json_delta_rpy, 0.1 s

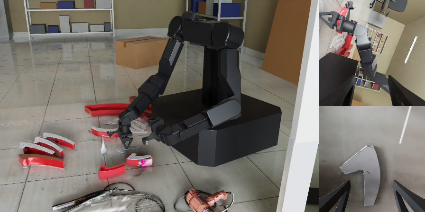R 522 -171 28, 0 -1 -100, -19 -98 1, 70. L 502 109 260, 0 -100 1, 36 1 93, 54. Base. Camera 1225 1383 892, -49 -80 -34, -86 52 0

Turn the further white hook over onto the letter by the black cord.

{"right": {"position": {"x": -0.4, "y": 1.0, "z": -1.2}, "rotation": {"roll": 0.0, "pitch": 0.2, "yaw": 0.0}}}
